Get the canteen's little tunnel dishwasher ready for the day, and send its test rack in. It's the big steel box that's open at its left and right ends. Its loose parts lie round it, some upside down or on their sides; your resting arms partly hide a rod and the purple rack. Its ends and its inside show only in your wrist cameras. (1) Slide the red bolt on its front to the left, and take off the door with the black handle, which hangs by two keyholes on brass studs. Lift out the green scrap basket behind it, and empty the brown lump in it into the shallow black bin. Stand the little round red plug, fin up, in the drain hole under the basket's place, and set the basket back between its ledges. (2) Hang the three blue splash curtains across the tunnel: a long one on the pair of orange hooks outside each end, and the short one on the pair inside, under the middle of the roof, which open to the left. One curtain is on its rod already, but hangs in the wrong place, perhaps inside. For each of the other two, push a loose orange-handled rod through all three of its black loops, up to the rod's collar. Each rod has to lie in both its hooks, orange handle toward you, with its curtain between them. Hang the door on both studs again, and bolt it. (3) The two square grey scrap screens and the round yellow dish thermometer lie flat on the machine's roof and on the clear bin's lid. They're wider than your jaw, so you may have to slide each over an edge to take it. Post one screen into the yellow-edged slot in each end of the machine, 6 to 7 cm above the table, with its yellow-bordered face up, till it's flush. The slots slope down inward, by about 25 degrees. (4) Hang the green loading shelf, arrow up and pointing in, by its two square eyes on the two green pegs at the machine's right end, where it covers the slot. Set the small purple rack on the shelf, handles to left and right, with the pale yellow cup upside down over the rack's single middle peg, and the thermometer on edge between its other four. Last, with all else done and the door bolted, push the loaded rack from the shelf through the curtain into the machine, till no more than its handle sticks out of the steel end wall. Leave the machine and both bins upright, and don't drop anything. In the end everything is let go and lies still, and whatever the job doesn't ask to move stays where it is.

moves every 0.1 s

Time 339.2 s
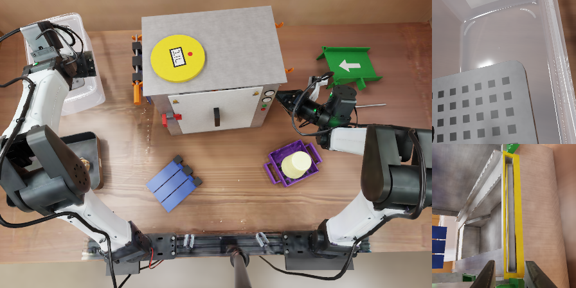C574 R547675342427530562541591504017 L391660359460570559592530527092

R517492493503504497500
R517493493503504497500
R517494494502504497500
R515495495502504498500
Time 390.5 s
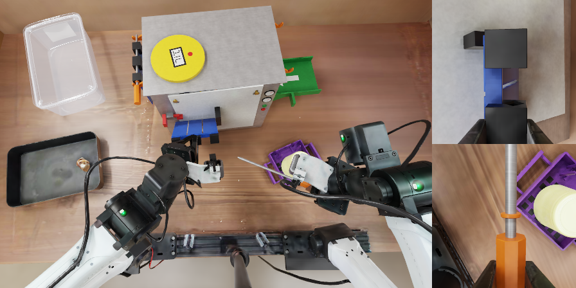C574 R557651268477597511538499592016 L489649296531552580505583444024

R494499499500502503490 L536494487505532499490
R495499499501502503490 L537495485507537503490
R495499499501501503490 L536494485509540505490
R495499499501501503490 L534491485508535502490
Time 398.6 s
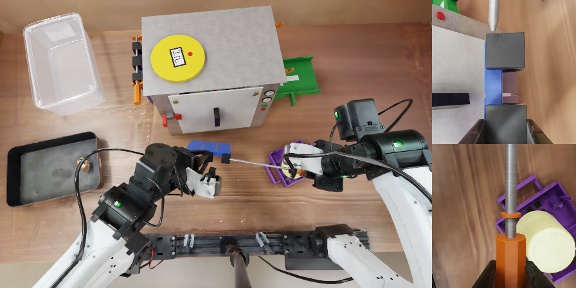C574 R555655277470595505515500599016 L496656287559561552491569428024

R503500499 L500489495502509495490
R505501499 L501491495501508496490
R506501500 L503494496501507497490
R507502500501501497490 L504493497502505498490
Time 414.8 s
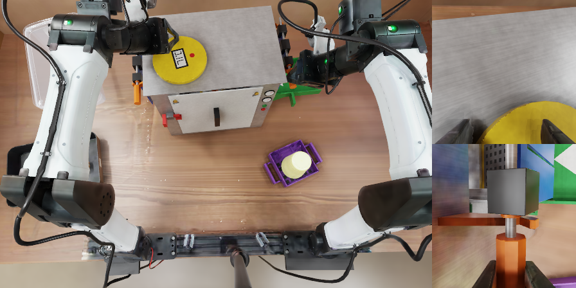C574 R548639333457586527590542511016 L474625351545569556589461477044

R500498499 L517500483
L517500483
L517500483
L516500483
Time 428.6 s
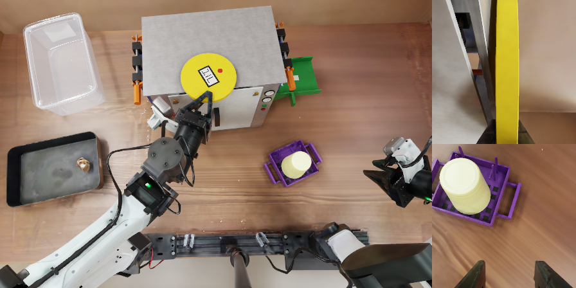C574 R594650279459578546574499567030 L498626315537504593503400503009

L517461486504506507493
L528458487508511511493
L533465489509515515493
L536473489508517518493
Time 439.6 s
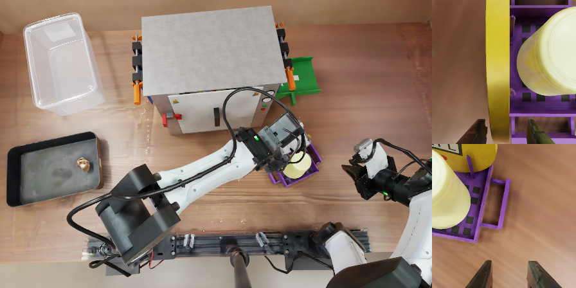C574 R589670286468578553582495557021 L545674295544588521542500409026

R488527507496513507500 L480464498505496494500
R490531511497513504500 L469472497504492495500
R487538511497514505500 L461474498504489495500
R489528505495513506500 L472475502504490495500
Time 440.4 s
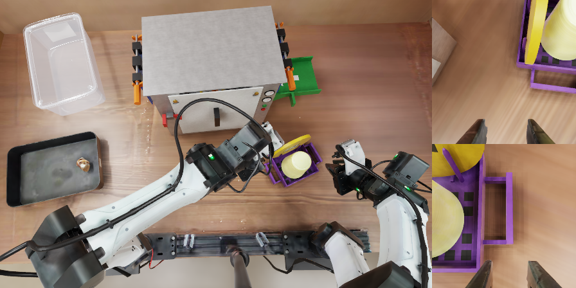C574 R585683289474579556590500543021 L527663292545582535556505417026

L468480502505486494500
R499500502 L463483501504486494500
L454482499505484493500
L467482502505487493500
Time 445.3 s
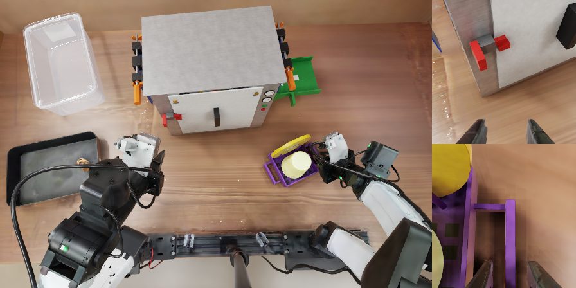C574 R581694299473578557590499544021 L468642287526558577595501468026

R499509502498502501500
R499510503497502501500
R498510500496502502500
R499508499497502501500
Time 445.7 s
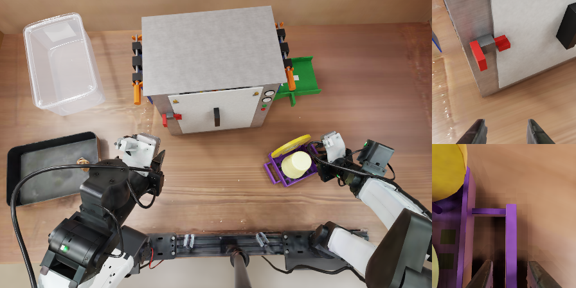C574 R581695300473578557590499544021 L468642287526558577595501468026

R501504499
R501504498
R501504498
R501504498
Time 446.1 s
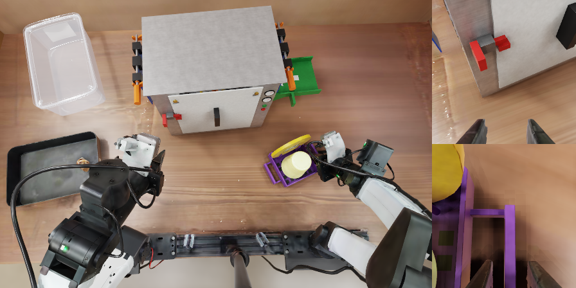C574 R581696300474578557590499543021 L468642287526558577595501468026

R500504498
R500502499
hold
hold
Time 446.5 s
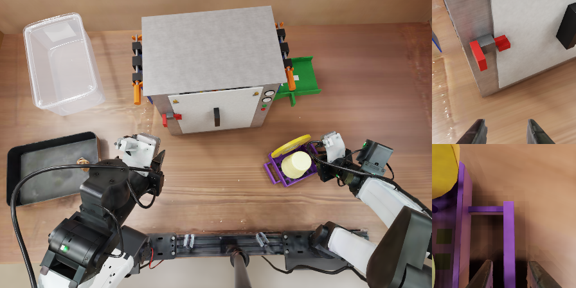C574 R581696300474579556591500542021 L468642287526558577595501468026

hold
R500501500500499500479
R500500500500499500479
R500499500500499500495
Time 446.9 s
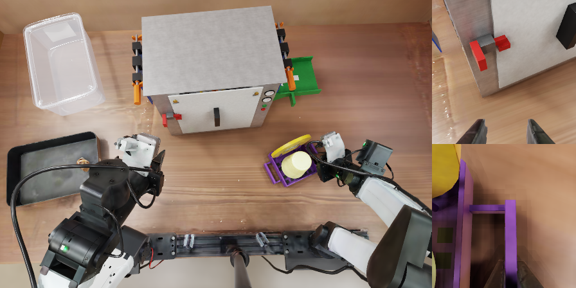C574 R581697300474579556591500542006 L468642287526558577595501468026

R500499501500499500495
R500499501500500500495
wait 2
R500484500
R500469500
R507455509504501499495
R516444524510502498495
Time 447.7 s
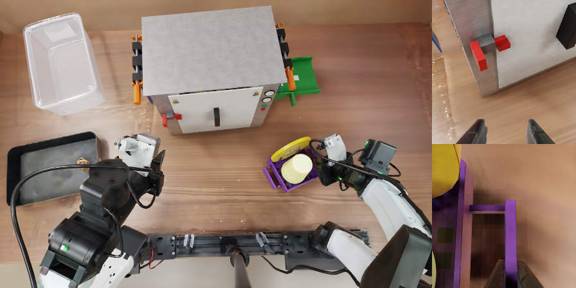C574 R580692295473583549591506541006 L468642287526558577595501468026

R526440538512505498495
R533442542512508499495
R536445545510510500495
R536450544507511502495
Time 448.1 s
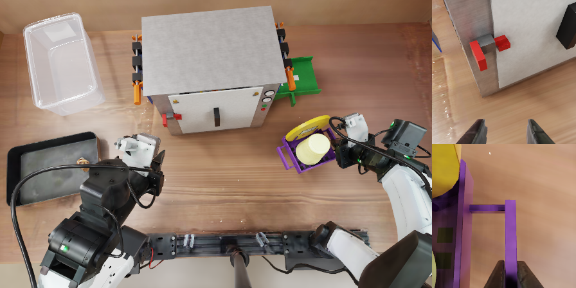C574 R589677307478580555593501536006 L468642287526558577595501468026

R532454547505512502495
R529455550505513502495
R522460550504512502495
R516464549504511502495
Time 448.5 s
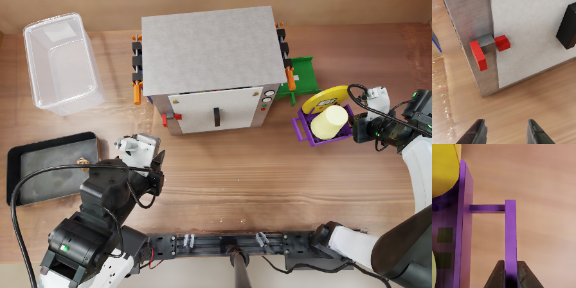C574 R598668321485581557597501525006 L468642287526558577595501468026

R509470543504509502495
R504473544505508502495
R501474547505508502495
R499476546505507502495
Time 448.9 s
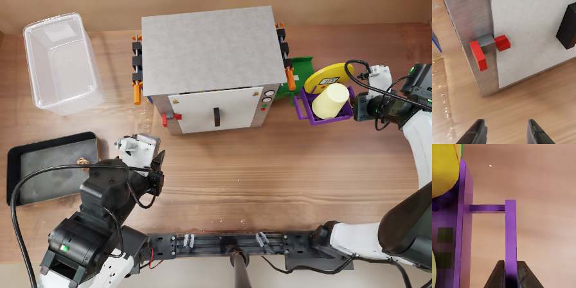C574 R599665333488581557598501520006 L468642287526558577595501468026

R496478546506506502495
R494480547507506501495
R492481546508505501495
R491482548510505501495
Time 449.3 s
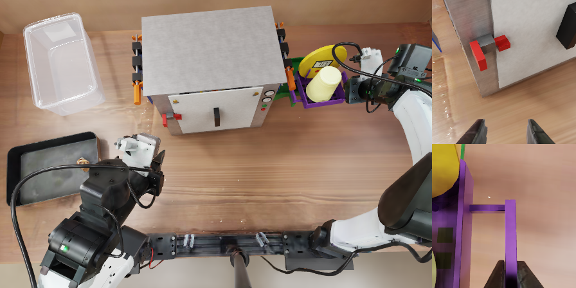C574 R596666345490581558599501517006 L468642287526558577595501468026

R491484548510506501495
R491484545510506501495
R492485540510505502495
R494484535510504502495
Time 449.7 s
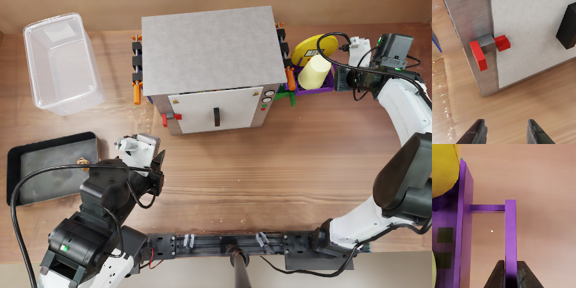C574 R592668356491579561599500514006 L468642287526558577595501468026

R495483532510504502495
R496481527510503501495
R497482520511503501495
R499483515511502502495
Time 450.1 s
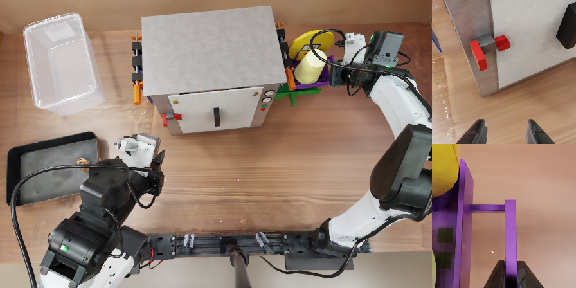C574 R591669361493575566599499513006 L468642287526558577595501468026

R499488510510502502495
R499496501507501503495
R499495499507501503495
R500492499507501503495
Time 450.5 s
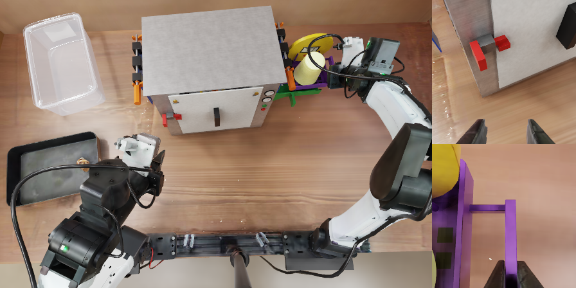C574 R591673361493573568599498512006 L468642287526558577595501468026

R501487501508501503495
R500482503508501503495
R499478504508501503495
R499477504508501503495
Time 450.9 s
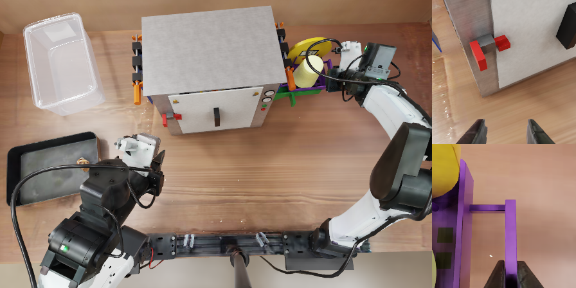C574 R591675360493573568599498512006 L468642287526558577595501468026

R499476505507500503495
R499475505507500503495
R500476505507500502495
R501478504506501501495
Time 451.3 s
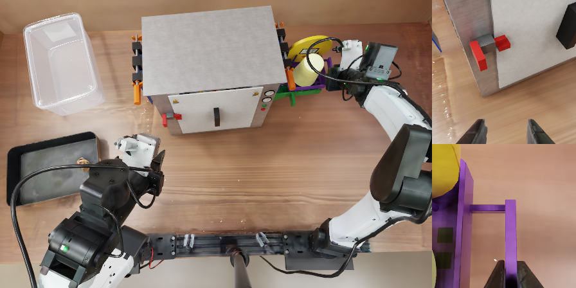C574 R590672361491570571599500512006 L468642287526558577595501468026

R502484503505501501495
R502493501
hold
R501503500
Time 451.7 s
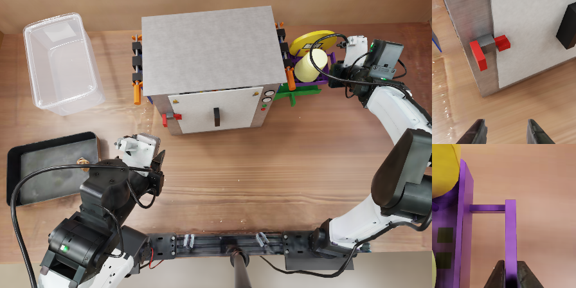C574 R591668362491567573599501511006 L468642287526558577595501468026

R500503500
R500503500
R500503500
R500502500
R500502500
R500503500
R500502500
R500503500
R500503499
R500502499
R500503499
R500502499
R500502499
R500502500
hold
R500506500
R501511500
R501516500500500500495
R500520499
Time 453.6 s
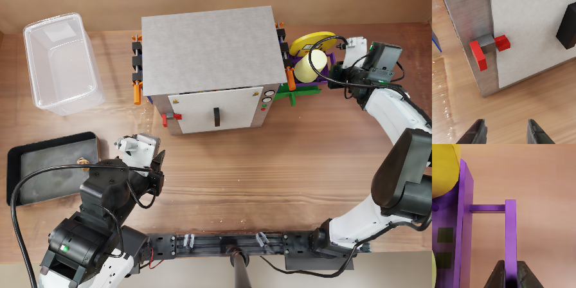C574 R591669362492565575599500511006 L468642287526558577595501468026

R500520497
R500519496
R501515496
R501512496499500500495
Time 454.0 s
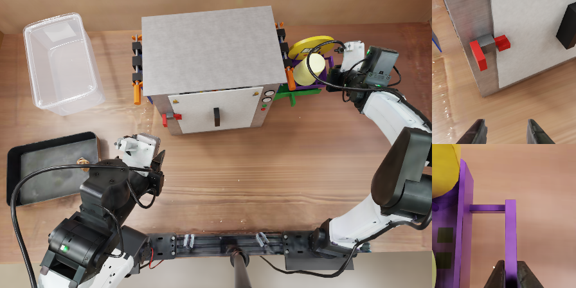C574 R590672361492566575599500511006 L468642287526558577595501468026

R502511495
R502509494
R502507496495499499495
R501507497491499499495
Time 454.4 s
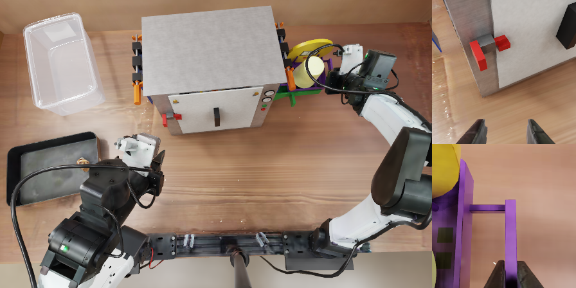C574 R590673360492567574599500511006 L468642287526558577595501468026

R501509498486499498495
R502513500483500497495
R503517501486499496495
R504518502490499496495
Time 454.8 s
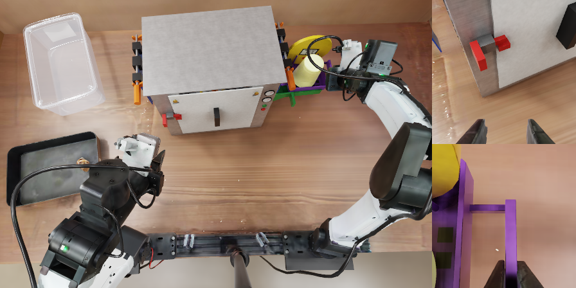C574 R590675360492576564599503510006 L468642287526558577595501468026

R504518502493499496495
R503514501495499496495
R503512501496498497495
R501510501496498497495
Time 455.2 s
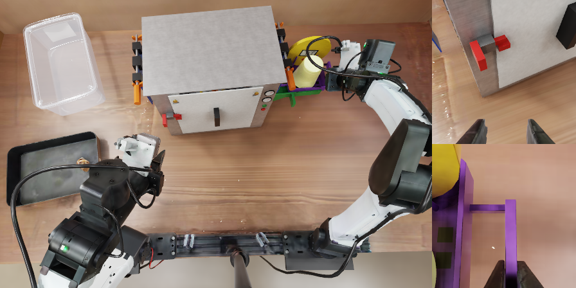C574 R591676360493578563600502509006 L468642287526558577595501468026

R501510501496498497495
R501509501496498497495
R501509501497498497495
R500507501498498498495
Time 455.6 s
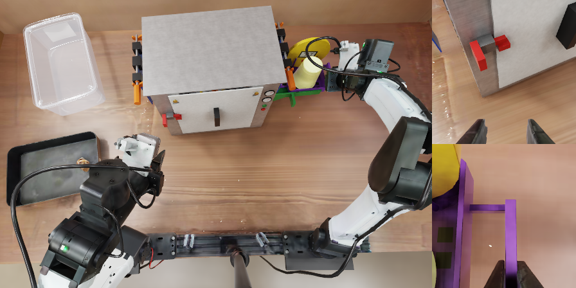C574 R592678360494579561600501510006 L468642287526558577595501468026

R500504500
R499503500
R499503500
R499504500
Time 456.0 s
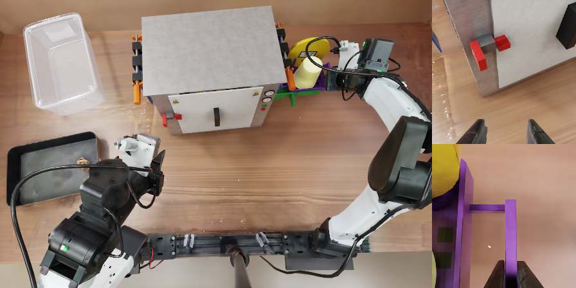C574 R592678360494579561599500511006 L468642287526558577595501468026

R499504499
R499504499
R499504499
R499504499
R499504499
R499504499
R500503499
R500503499
R500503499
R500503498
R500503499
R500503498
R500503499
R499502499
R500502499
R499502499499500500514
R499502499499500500514
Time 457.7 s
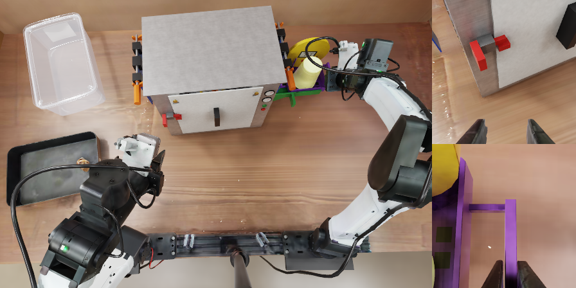C574 R592679360494579560599499511013 L468642287526558577595501468026

R499500499499500500511
hold
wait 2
R501488498
R501477496
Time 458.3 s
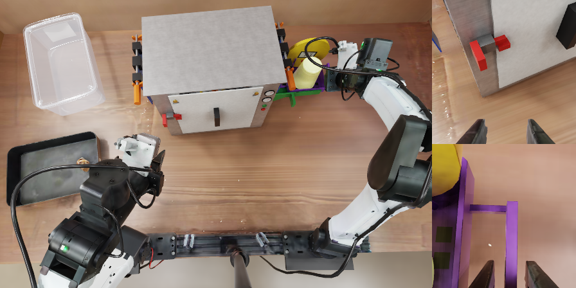C574 R591679360493581559599500512018 L468642287526558577595501468026

R503468496
R504461497504501500500
R506456498505502502500
R508452500506504505500
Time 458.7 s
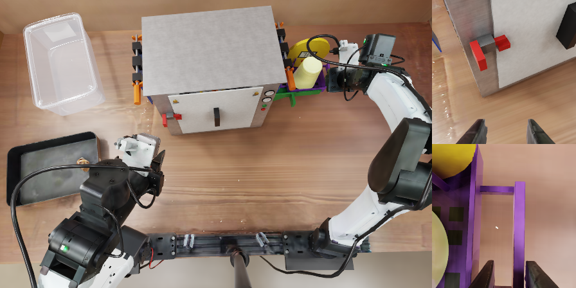C574 R590676356492585552599502512018 L468642287526558577595501468026

R513456504505507511500
R518459507505510516500
R521464510505512519500
R519475510503513521500
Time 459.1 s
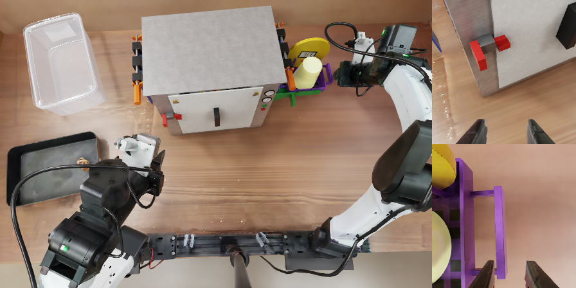C574 R594670355485585551599516503019 L468642287526558577595501468026

R515487509500513523500
R514491509499513524500
R514489510500513523500
R514488511501513523500
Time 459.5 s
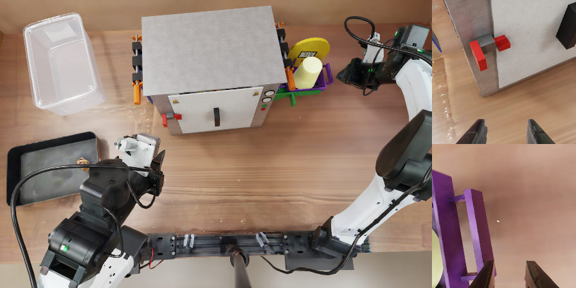C574 R597673356474585546594534490019 L468642287526558577595501468026

R511488512500512523500
R510490512499512523500
R509492513499512523500
R508492513499513523500
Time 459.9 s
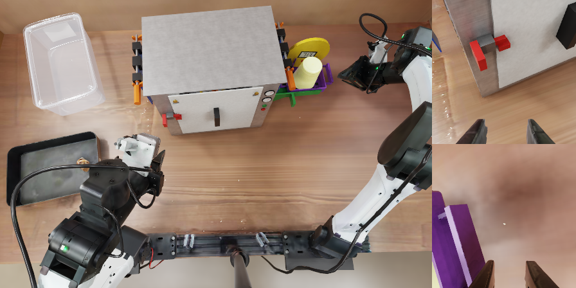C574 R599676357460581543581554475019 L468642287526558577595501468026

R507491513499512522500
R506490512500511520500
R505488512501509518500
R505488511501509516500
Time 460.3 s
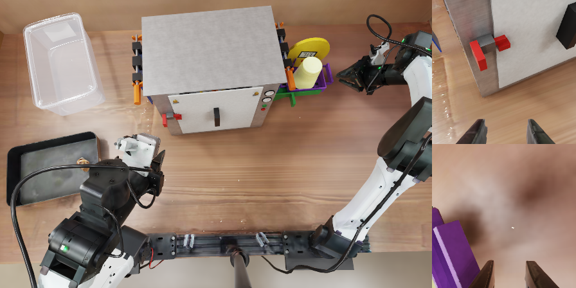C574 R599679359450575542567565464019 L468642287526558577595501468026

R505488512501509516500
R505488511500509516500
R506487509501507512500
R508485508503505508500
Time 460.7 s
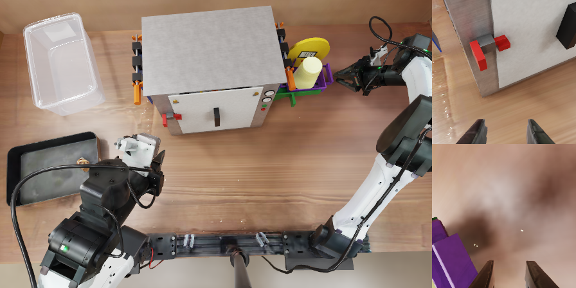C574 R598681361443571542556571457019 L468642287526558577595501468026

R508482507504504504500
R509482507505503503500
R509483506505503502500
R510484506505503502500
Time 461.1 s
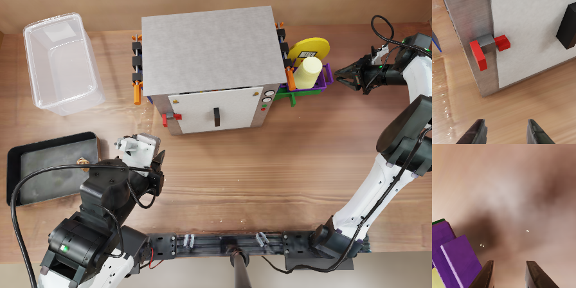C574 R598679361442569543553572456019 L468642287526558577595501468026

R508487504504502501500
R506489504504501500500
R502492503
R500494502
